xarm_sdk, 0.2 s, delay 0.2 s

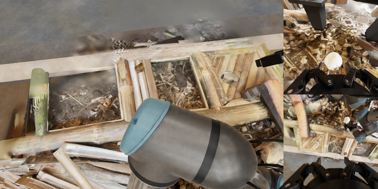R 372 -272 592, 48 -2 -88, 3 100 -1, 88. L 275 -26 75, -45 -13 -88, -27 96 0, 87. Camera 169 238 1041, 45 -18 -87, -37 -93 0
right.set_servo_cartesian([371.7, -272.4, 591.9, -179.4, 28.7, 178.6])
right.set_gripper_position(850)
left.set_servo_cartesian([275.2, -25.9, 74.8, -179.7, -27.9, -164.5])
left.set_gripper_position(848)

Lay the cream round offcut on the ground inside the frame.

left.set_servo_cartesian([271.8, -26.3, 68.0, -179.8, -28.0, -164.4])
